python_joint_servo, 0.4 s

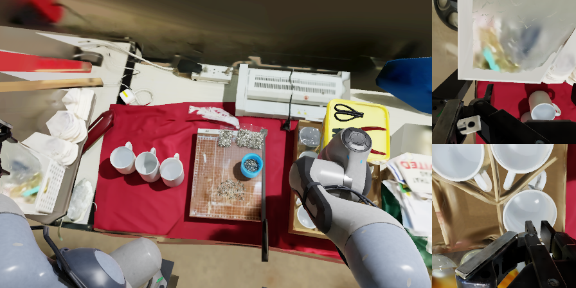R joints 9 -9 -7 -148 -2 139 3, 432 -236 154, -1 0 -100, -1 100 0, 15. L joints 48 -23 10 -130 4 107 132, 219 622 350, 0 0 -100, 97 25 0, 88. Camera 70 6 1212, 35 9 -93, 25 -97 0
right.servo_j([0.157, -0.156, -0.130, -2.579, -0.034, 2.421, 0.048])
right.gripper.move(0.015)
left.servo_j([0.830, -0.402, 0.178, -2.270, 0.063, 1.861, 2.301])
left.gripper.move(0.088)

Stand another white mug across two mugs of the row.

right.servo_j([0.161, 0.005, -0.130, -2.604, 0.002, 2.613, 0.025])
